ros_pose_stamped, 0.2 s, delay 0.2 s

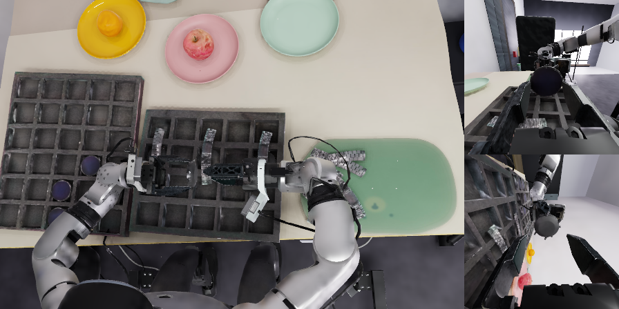R 272 -47 140, 2 100 -1, 2 1 100, 64. L 274 7 138, -1 -99 16, -100 2 2, 48. Camera 147 -203 867, 22 16 -96, 2 -99 -16
right_pose: {position: {x: 0.2724, y: -0.0467, z: 0.1398}, orientation: {x: 0.012, y: 0.712, z: 0.702, w: 0.000}}
right_gripper: {position: 0.0642}
left_pose: {position: {x: 0.2737, y: 0.0069, z: 0.1382}, orientation: {x: 0.461, y: -0.457, z: 0.529, w: 0.547}}
left_gripper: {position: 0.0475}

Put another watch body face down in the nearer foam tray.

right_pose: {position: {x: 0.2738, y: -0.0248, z: 0.1415}, orientation: {x: 0.011, y: 0.711, z: 0.703, w: -0.002}}
right_gripper: {position: 0.0655}
left_pose: {position: {x: 0.2739, y: 0.0067, z: 0.1388}, orientation: {x: 0.460, y: -0.458, z: 0.529, w: 0.546}}
left_gripper: {position: 0.0372}
